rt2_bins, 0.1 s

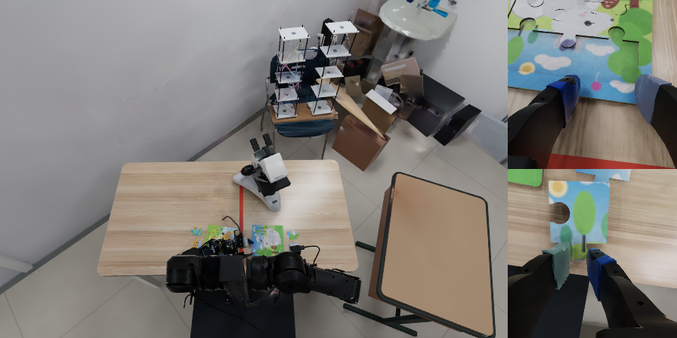R 111 -234 32, 34 5 -94, 14 -99 0, 12. L 191 -52 16, 10 -88 -47, -99 -12 0, 41. Camera -155 -47 1329, 51 -1 -86, 0 -100 1

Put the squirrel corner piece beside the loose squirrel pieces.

0 127 127 127 128 127 123 242 128 128 128 128 128 128 155
